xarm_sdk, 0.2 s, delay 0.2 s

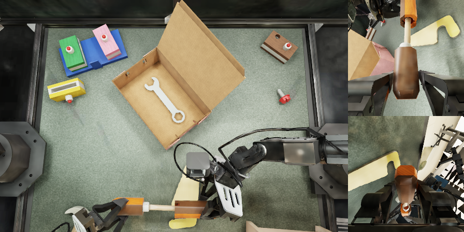R -118 -65 106, -62 50 -61, -70 -1 71, 36. L -116 121 112, 48 -71 -51, -72 2 -70, 36. Camera -1 2 712, 18 1 -98, 1 -100 0
right.set_servo_cartesian([-117.8, -65.1, 105.8, 130.4, 20.7, -112.0])
right.set_gripper_position(527)
left.set_servo_cartesian([-116.2, 121.0, 112.4, -126.3, -30.3, -125.8])
left.set_gripper_position(524)

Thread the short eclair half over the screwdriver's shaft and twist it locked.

right.set_servo_cartesian([-118.2, -65.2, 105.9, 130.4, 20.7, -112.0])
right.set_gripper_position(0)
left.set_servo_cartesian([-120.8, 111.6, 110.3, -126.1, -29.0, -126.4])
left.set_gripper_position(0)
